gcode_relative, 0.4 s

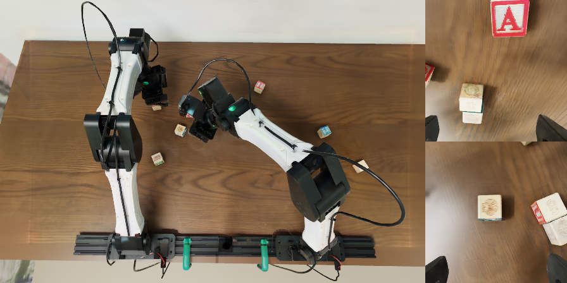R 365 94 110, 21 53 -82, 93 -37 -1, 70. L 469 200 106, 2 -28 -96, 99 11 -1, 69. Camera 27 37 896, 33 1 -94, 1 -100 0

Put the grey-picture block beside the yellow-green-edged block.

T1 G91 G1 X4.1 Y16.4 Z-7.1 A0.3 B-0.6 C-0.1 S70.2
T2 G91 G1 X4.1 Y36.7 Z2.2 A-2.0 B-0.7 C1.3 S70.0
